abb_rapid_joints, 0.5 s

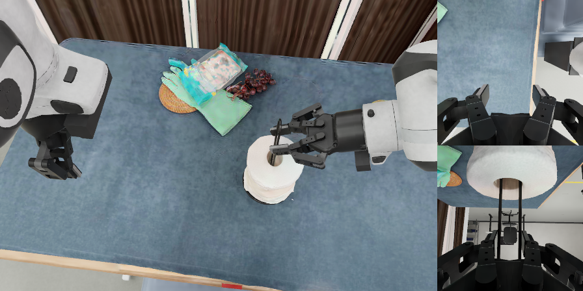R joints -17 -1 15 -139 72 107 -1, 456 -62 251, 0 91 -42, -100 1 0, 32. L joints 8 -42 -4 -144 -3 103 50, 333 264 368, 0 0 -100, -100 0 0, 60. Camera 103 22 844, 48 5 -87, 10 -99 0
T_ROB_R: MoveAbsJ [-16.8,-0.7,14.6,-139.4,71.9,107.1,-1.4], vmax, fine, tool0;
T_ROB_R: g_MoveTo 32.2;
T_ROB_L: MoveAbsJ [7.8,-41.8,-4.2,-144.1,-2.9,102.6,49.9], vmax, fine, tool0;
T_ROB_L: g_MoveTo 59.6;

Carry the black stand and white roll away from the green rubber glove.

T_ROB_R: MoveAbsJ [-20.0,2.4,10.9,-135.1,65.9,102.4,-1.7], vmax, fine, tool0;
T_ROB_R: g_MoveTo 0.0;
